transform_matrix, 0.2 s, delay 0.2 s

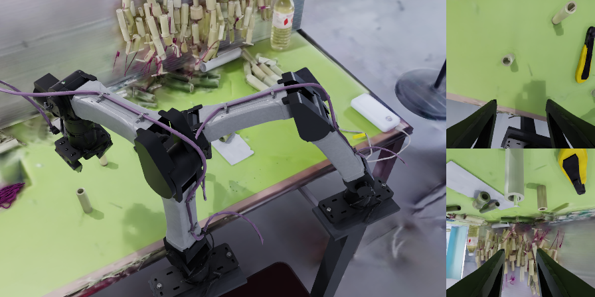R 276 117 155, 73 -28 -62, 35 94 0, 32. L 279 369 206, 17 6 -98, 34 -94 0, 52. Camera -454 382 1014, 59 -29 -75, -44 -90 0
right matrix: -0.584 0.349 0.733 0.276 0.215 0.937 -0.275 0.117 -0.783 -0.003 -0.622 0.155; gripper: 0.032
left matrix: 0.926 0.340 0.165 0.279 0.335 -0.940 0.060 0.369 0.176 0.000 -0.984 0.206; gripper: 0.052

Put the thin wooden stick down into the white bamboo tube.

right matrix: -0.584 0.349 0.733 0.274 0.215 0.937 -0.275 0.112 -0.783 -0.003 -0.622 0.171
left gripper: 0.053
